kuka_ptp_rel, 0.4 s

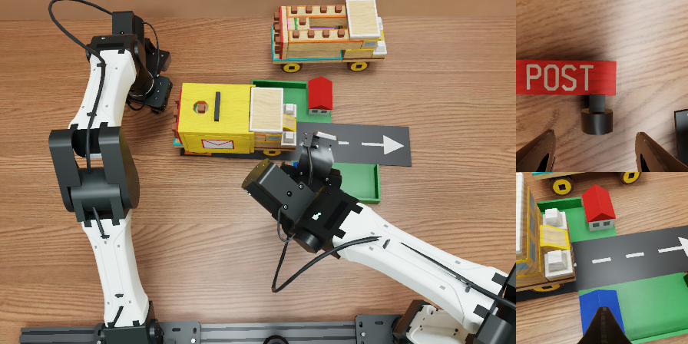R joints 52 87 60 -40 44 56, 297 -66 171, 74 -21 -64, -27 -96 1, 0. L joints 3 137 117 -60 2 18, 501 259 49, 16 -4 -99, -28 -96 -1, 54. Camera 18 44 908, 34 -2 -94, -3 -100 1

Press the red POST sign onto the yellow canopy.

L: PTP_REL {A1 -0.26, A2 0.87, A3 -1.49, A4 2.28, A5 0.01, A6 -0.25}
L: GRIP(54.3)
